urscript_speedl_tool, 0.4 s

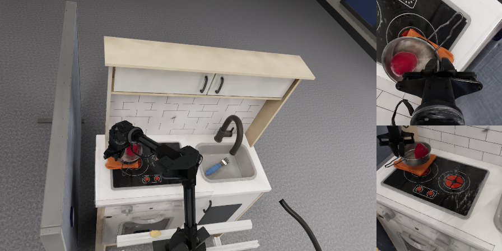R -38 818 540, 0 100 0, -72 -1 -69, 7. Camera 943, 19 73 65, 97 -25 0

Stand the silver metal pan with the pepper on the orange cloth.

speedl(in_tool([-0.006, 0.019, 0.035, -0.02, 0.04, -0.12]), a=5)
rq_move(255)
